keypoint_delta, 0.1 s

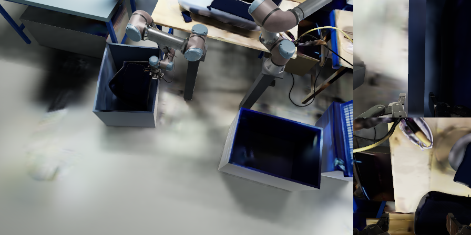R 940 903 1347, 11 88 45, -97 -1 26, 87. L -127 1672 1119, 5 99 9, -100 4 7, 39. Camera 2044, 3 92 40, 100 -3 0

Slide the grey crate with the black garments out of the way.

R500500500504500499496500501 L501506500500500500500501500
